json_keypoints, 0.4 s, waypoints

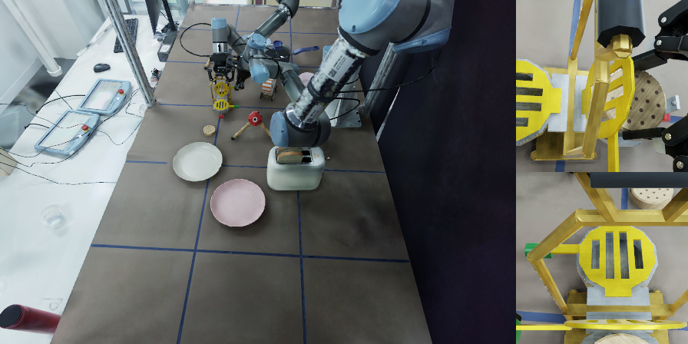R 597 -66 80, -2 50 -86, 100 5 0, 62. L 514 -44 106, 35 -21 -91, 4 -97 24, 16. Camera 371 1121 1008, 1 -57 -82, -100 -4 1
{"right": {"points": [599.7, -126.5, 183.7, 556.3, -67.8, 80.0, 637.7, -64.1, 80.1]}, "left": {"points": [472.4, -18.5, 215.3, 515.1, -61.5, 110.1, 513.5, -26.5, 101.4]}}

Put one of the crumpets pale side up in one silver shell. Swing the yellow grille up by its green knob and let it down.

{"right": {"points": [599.9, -124.8, 171.2, 576.4, -65.2, 67.6, 618.0, -63.3, 67.6]}, "left": {"points": [472.4, -18.6, 215.3, 514.7, -53.8, 108.2, 513.8, -34.4, 103.3]}}
